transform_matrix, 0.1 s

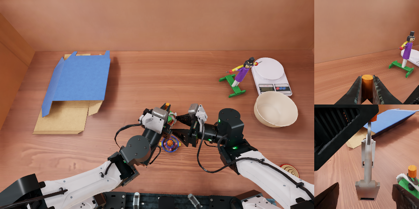R 257 -27 169, 30 92 -25, 87 -37 -33, 61. L 292 5 238, 91 -41 -1, -41 -91 0, 12. Camera 49 6 752, 44 5 -90, 3 -100 -4
right matrix: 0.393 0.868 0.304 0.257 0.114 -0.374 0.920 -0.027 0.912 -0.327 -0.246 0.169; gripper: 0.061
left matrix: 0.011 -0.412 0.911 0.292 -0.004 -0.911 -0.412 0.005 1.000 0.001 -0.012 0.238; gripper: 0.012

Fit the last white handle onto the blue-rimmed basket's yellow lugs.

right matrix: 0.409 0.856 0.315 0.258 0.115 -0.391 0.913 -0.027 0.905 -0.337 -0.258 0.165; gripper: 0.062
left matrix: 0.012 -0.412 0.911 0.292 -0.004 -0.911 -0.412 0.005 1.000 0.001 -0.012 0.238; gripper: 0.000
